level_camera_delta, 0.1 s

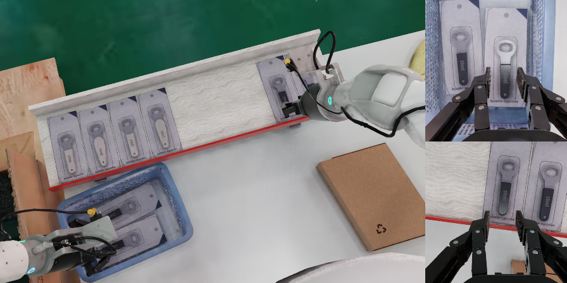R 179 1030 387, -16 93 33, 91 2 40, 34. L -226 1126 93, 37 91 17, 42 0 -91, 34. Camera 1201, 0 96 28, 100 0 0

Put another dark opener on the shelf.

R500500500500500500501 L502509498499501500501
